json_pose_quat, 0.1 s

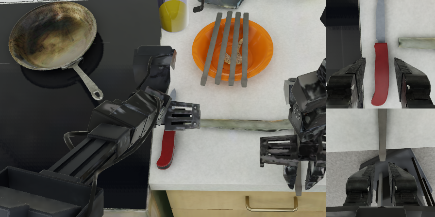R 255 -269 33, -7 4 -100, -51 -86 0, 20. L 471 -109 45, 38 -21 -90, -49 -87 0, 41. Camera -12 0 854, 54 -12 -84, -40 -91 -13
{"right": {"position": [0.255, -0.269, 0.033], "rotation": [0.008, -0.964, 0.264, 0.039], "gripper": 0.020}, "left": {"position": [0.471, -0.109, 0.045], "rotation": [0.055, 0.943, -0.247, 0.217], "gripper": 0.041}}

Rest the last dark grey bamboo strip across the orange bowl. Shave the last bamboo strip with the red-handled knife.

{}
